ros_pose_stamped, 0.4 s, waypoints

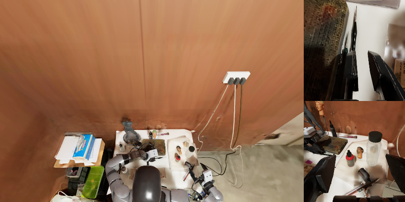R 171 -281 184, 90 37 -25, 37 -93 -6, 80. L 262 -22 40, 9 -60 -80, -98 -21 4, 18. Camera -54 -10 1087, 65 1 -76, 1 -100 0
right_pose: {position: {x: 0.1711, y: -0.2806, z: 0.1843}, orientation: {x: -0.779, y: -0.130, z: -0.597, w: 0.138}}
right_gripper: {position: 0.0798}
left_pose: {position: {x: 0.2618, y: -0.0223, z: 0.0397}, orientation: {x: 0.741, y: -0.590, z: 0.234, w: 0.216}}
left_gripper: {position: 0.0176}

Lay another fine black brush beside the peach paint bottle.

right_pose: {position: {x: 0.1711, y: -0.2806, z: 0.1843}, orientation: {x: -0.779, y: -0.130, z: -0.598, w: 0.138}}
left_pose: {position: {x: 0.2682, y: -0.0450, z: 0.0322}, orientation: {x: 0.721, y: -0.610, z: 0.246, w: 0.217}}
left_gripper: {position: 0.0185}
